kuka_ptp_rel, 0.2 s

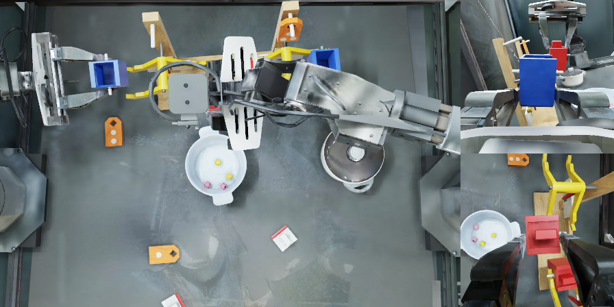R joints -19 9 -3 1 49 -25, 160 31 220, 15 53 -83, 97 6 22, 40. L joints 77 4 64 73 -85 -9, 207 207 177, 8 -100 3, -97 -8 -22, 40. Camera -2 -9 857, 12 1 -99, 1 -100 -1

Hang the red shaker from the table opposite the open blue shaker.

R: PTP_REL {A1 -1.97, A2 0.89, A3 -1.52, A4 1.57, A5 -0.14, A6 -3.38}
R: GRIP(0.0)
L: GRIP(0.0)
